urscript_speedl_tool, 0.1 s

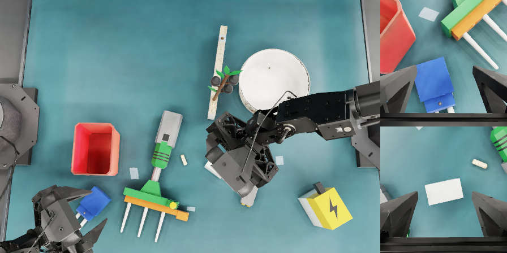R 65 704 64, -44 85 -28, -66 -10 74, 62. L -207 726 -28, 53 77 36, 53 3 -85, 63. Camera 791, 0 98 20, 100 0 0

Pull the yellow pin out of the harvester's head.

speedl(in_tool([0.037, -0.013, 0.016, -0.40, 0.32, 0.40]), a=5) # right
rq_move(2) # right
speedl(in_tool([0.055, 0.025, 0.006, -0.37, 0.10, 0.58]), a=5) # left
rq_move(0) # left
